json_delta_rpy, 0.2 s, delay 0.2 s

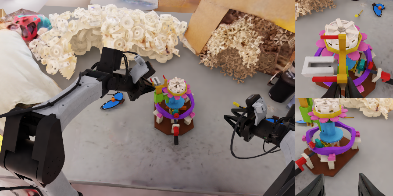R 347 -246 186, 63 70 -34, 74 -67 0, 39. L 413 38 212, 39 -77 -51, -89 -46 1, 9. Camera -66 -12 752, 62 8 -78, 13 -99 0

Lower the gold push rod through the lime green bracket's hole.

{"right": {"grip": 0.41}, "left": {"position": {"x": -2.7, "y": -2.4, "z": 0.1}, "rotation": {"roll": 0.0, "pitch": -0.3, "yaw": 2.1}, "grip": 0.07}}
